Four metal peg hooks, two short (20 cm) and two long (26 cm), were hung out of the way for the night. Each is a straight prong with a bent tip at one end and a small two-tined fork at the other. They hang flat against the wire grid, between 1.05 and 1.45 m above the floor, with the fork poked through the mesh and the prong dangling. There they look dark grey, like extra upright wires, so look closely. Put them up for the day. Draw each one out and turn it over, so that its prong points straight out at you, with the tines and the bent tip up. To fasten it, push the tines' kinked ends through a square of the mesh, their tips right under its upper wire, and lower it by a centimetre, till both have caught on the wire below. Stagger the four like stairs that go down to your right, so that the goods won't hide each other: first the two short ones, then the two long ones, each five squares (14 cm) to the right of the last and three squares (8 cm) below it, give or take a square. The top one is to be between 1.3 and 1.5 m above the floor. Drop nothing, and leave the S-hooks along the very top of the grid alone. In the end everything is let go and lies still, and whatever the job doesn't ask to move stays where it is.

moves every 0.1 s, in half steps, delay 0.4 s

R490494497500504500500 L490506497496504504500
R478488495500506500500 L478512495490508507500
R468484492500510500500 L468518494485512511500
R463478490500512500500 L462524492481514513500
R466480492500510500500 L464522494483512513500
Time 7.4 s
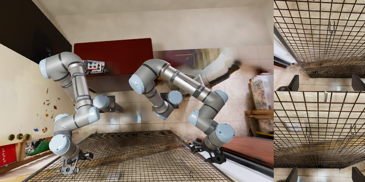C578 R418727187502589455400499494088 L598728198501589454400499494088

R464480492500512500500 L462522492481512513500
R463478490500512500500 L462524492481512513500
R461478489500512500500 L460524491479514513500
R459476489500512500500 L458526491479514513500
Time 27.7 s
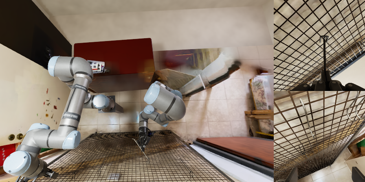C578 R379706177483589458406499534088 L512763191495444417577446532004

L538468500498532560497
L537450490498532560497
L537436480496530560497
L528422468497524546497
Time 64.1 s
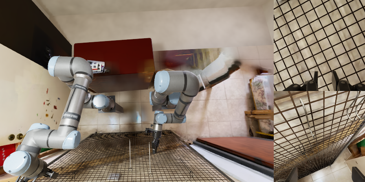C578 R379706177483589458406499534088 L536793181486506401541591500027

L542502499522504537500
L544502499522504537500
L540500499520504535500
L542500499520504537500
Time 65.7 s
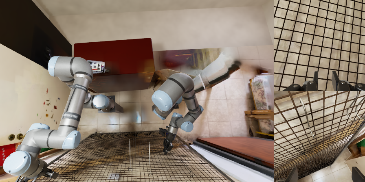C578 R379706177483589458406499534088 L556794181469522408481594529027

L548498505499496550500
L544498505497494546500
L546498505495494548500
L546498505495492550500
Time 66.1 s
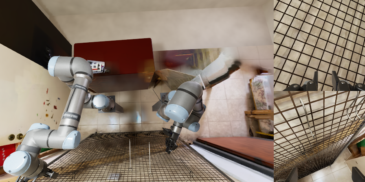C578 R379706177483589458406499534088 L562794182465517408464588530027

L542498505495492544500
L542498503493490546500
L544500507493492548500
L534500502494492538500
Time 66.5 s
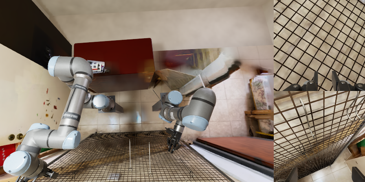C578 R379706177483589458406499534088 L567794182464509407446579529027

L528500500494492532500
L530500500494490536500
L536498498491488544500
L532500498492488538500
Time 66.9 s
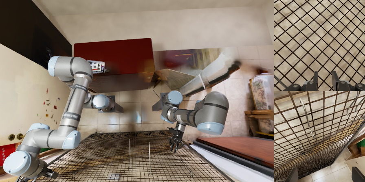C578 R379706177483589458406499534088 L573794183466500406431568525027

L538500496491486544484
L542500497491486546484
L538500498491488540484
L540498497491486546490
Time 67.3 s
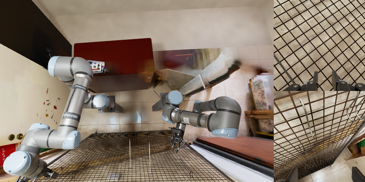C578 R379706177483589458406499534088 L576793183469493405421557521027

L542498495489486549500
L534498496491488542500
L535496492491486544500
L535494490493486546500
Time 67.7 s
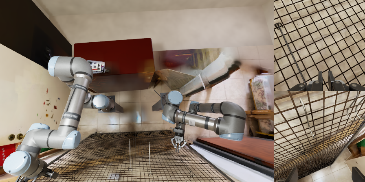C578 R379706177483589458406499534088 L581793183477484404411543515012

L538486476493482552500
L542478465494478556500
L533470452497482546500
L524466441500486532500
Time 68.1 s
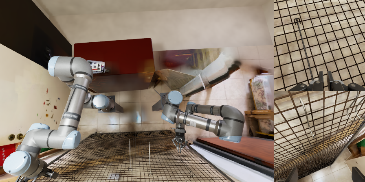C578 R379706177483589458406499534088 L585792182486476404404526508011

L514466435503492518500
L506462434503496508500
L501470448
L500478466
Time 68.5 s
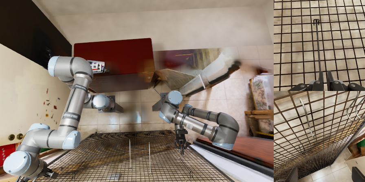C578 R379706177483589458406499534088 L589789180497471404400507501011

L497488480
L499494490
L498496496
hold
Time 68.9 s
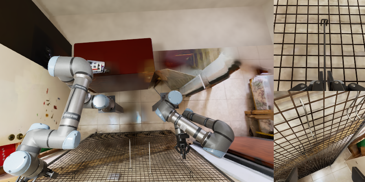C578 R379706177483589458406499534088 L591785172503472404400499497011

hold
hold
hold
hold
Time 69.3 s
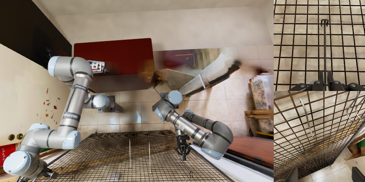C578 R379706177483589458406499534088 L591784170503473404400499497011

L498500500
L498498498
L498498496
L498496494
L500496494
L500494494
L502494494
L503494492
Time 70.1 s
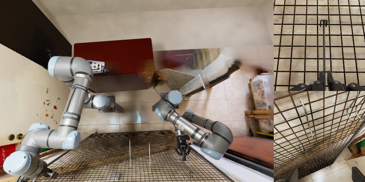C578 R379706177483589458406499534088 L591783170502473404400500498011

L503494492
L501494492498500498500
L501494492
L501494492
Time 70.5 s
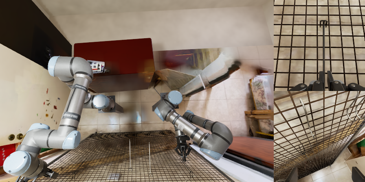C578 R379706177483589458406499534088 L591783169502473404400499498011

L501496492
L500496494
L500496494
L500494494
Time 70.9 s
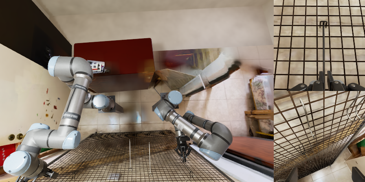C578 R379706177483589458406499534088 L591782168502472404400500498011

L503494492
L503494492
L503494492
L503494492
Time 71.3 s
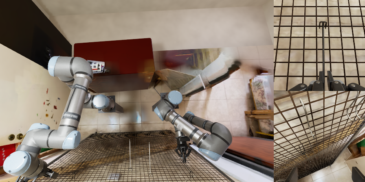C578 R379706177483589458406499534088 L591781167502472404400500498011

L501496492
L501496492
L501496492
L503496492
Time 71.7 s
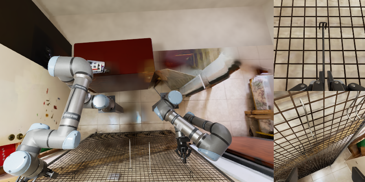C578 R379706177483589458406499534088 L591781167502472404400500498011

L503494492
L503494492
L503494492
L502496494
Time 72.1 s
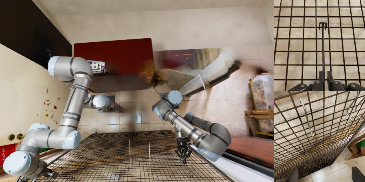C578 R379706177483589458406499534088 L591780166502472404400500498011

L502496494
L500496494
L500496494
L500496494
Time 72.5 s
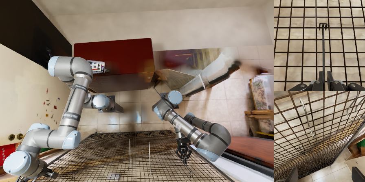C578 R379706177483589458406499534088 L591779165502472404400500498011

L502496494
L502496494
L502496494
L502496494
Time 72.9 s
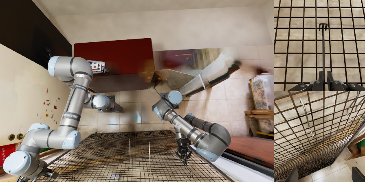C578 R379706177483589458406499534088 L591779164502472404400500498011

L502496494
L502496494
L502496494
L502496494
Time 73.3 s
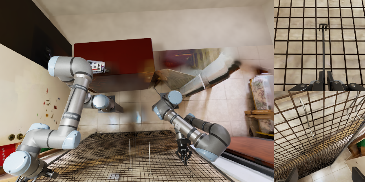C578 R379706177483589458406499534088 L591779164502472404400500498011

L502498494
L502498494
L500498494
L500498496
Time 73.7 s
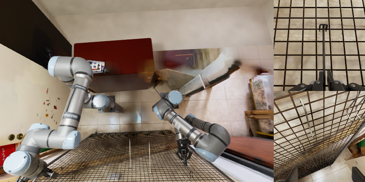C578 R379706177483589458406499534088 L591778163502472404400500498011

hold
hold
hold
hold
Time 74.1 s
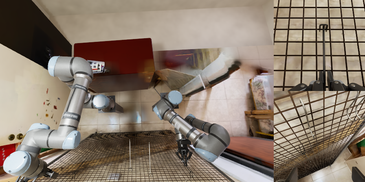C578 R379706177483589458406499534088 L591778163502472404400500498011

L502498498
L504498496
L504498496500500500490
L504500496500500500490
L500500500
L500500500500500500514
L500500500500500500506
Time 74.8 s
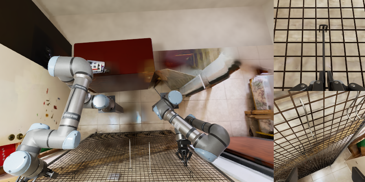C578 R379706177483589458406499534088 L591778162502472404400500498010

L500500500500500500506
L500496506500500500496
L500500500
hold
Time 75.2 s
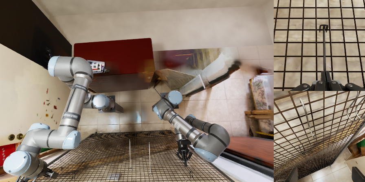C578 R379706177483589458406499534088 L591777162502472404400500498004

hold
L500500500500500500507
L500500500500500500507
L500500500500500500496
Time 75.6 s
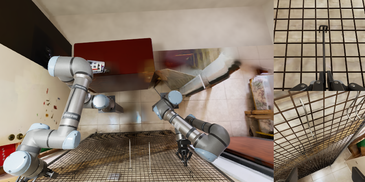C578 R379706177483589458406499534088 L591777163502472404400501498007

hold
L500500500500500500490
L500500500500500500490
hold
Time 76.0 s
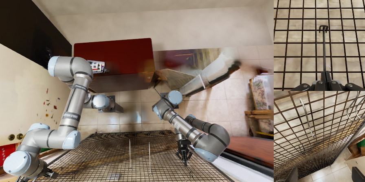C578 R379706177483589458406499534088 L591777162502472404400501498007

hold
hold
hold
hold
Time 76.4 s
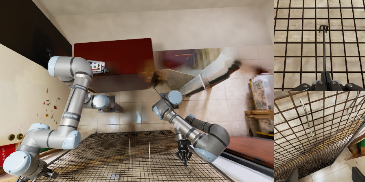C578 R379706177483589458406499534088 L591777162502472404400501498004

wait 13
L500500502
hold
L500500504
L500498504
L500498504
L500498506
L500496506
L500496506
L500496506
L500494506
L502494506
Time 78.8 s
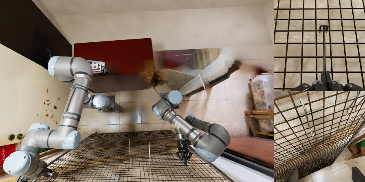C578 R379706177483589458406499534088 L591777163502472404400501498004

L500494504
L500496504
hold
hold
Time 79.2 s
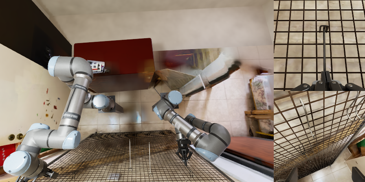C578 R379706177483589458406499534088 L591777164502472404400501498004

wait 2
L499496508
L499494516
L500492526
L500490534
L500492534
L498492538
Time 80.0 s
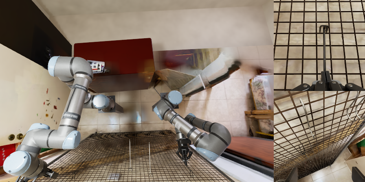C578 R379706177483589458406499534088 L591776164502472404400501498004

L497492540500500498497
L498492538
L490496537497502488497
L482498537493504480497
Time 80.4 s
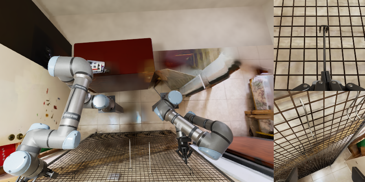C578 R379706177483589458406499534088 L591775168502472404400501498004

L478500533492504475497
L472502530490506469497
L468504528488506465497
L464508526486506461497
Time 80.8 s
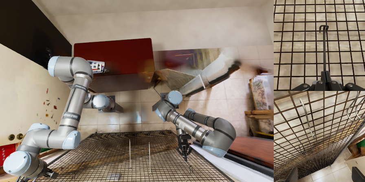C578 R379706177483589458406499534088 L590774173501471404400503498004

L463510522487506457497
L461512519487506455497
L461512518487506455497
L459512515485506453497
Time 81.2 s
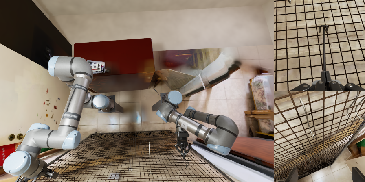C578 R379706177483589458406499534088 L587773177495467406401515500004

L457512515485506453497
L459512513485506457497
L459512513485506457497
L457514513485506455497
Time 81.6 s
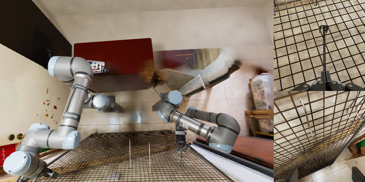C578 R379706177483589458406499534088 L582774179487464408405532501004

L459512511487506457497
L459514511487506457497
L457514511487506455497
L459514509487506457497
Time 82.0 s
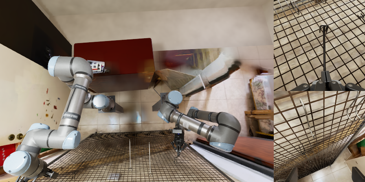C578 R379706177483589458406499534088 L577775181477461411413549501004

L459514509487506457497
L457516509487506457497
L459514509487506457497
L457516509487506457497
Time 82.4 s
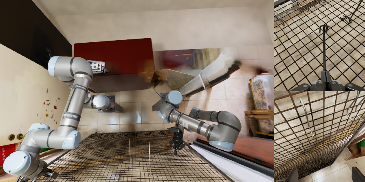C578 R379706177483589458406499534088 L572777183468461414423564500004

L455516509487506455497
L455516509487506457497
L455516509487508457497
L455516509487508457497
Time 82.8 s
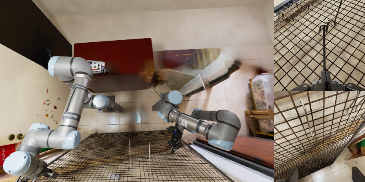C578 R379706177483589458406499534088 L566778184459463416435576498004

L455516509487508457497
L453516509487506457497
L453516509487506457497
L451516509487506457497
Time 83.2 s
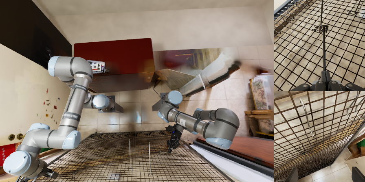C578 R379706177483589458406499534088 L561780185451467419450587495004

L464512506490504467497
L464512506490504467497
L461512508490504467497
L457512507488506465497
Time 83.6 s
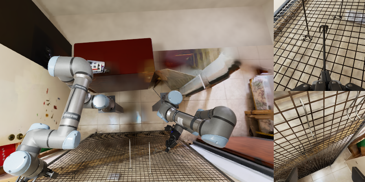C578 R379706177483589458406499534088 L556782186443472423466594491004

L466510506490504471497
L463510508490504469497
L463512508490504469497
L459514507488504465497
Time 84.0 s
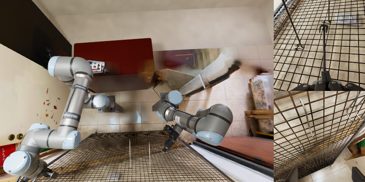C578 R379706177483589458406499534088 L551784187438477425480597487004

L466512506490504471497
L464512506490504469497
L461512508488504469497
L457512507488504465497
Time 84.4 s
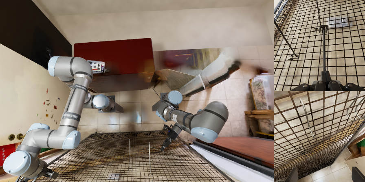C578 R379706177483589458406499534088 L546785188434483427493598483004

L461510508490502471497
L461512508488502469497
L459512507488502469497
L457512507486502467497
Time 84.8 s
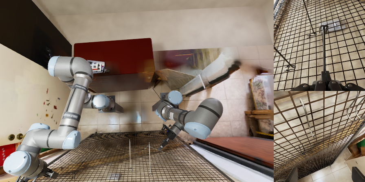C578 R379706177483589458406499534088 L542786189431488429505598479004

L460512505488502471497
L460512505486500471497
L458512505486500471497
L455512507484500469497
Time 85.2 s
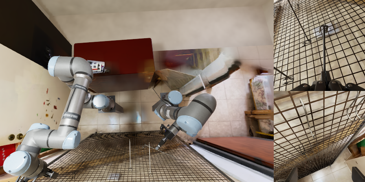C578 R379706177483589458406499534088 L537788190429494430518595474004

L457510507484500471497
L455510507482498473497
L455510507482498473497
L455510507480496473497
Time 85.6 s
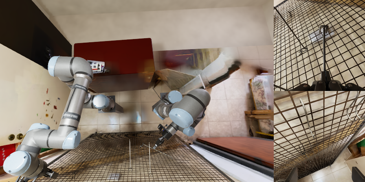C578 R379706177483589458406499534088 L532789190429499430530590469004

L455510507480496475497
L455510507480496475497
L453512507479496477497
L453512507479496477497
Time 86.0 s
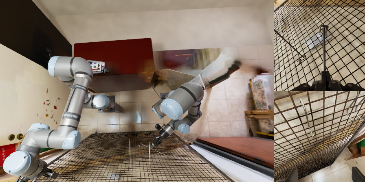C578 R379706177483589458406499534088 L527791191429503429541584463004

L455512507479494479497
L455510507477494478497
L453508507477494480497
L453508509475492480497
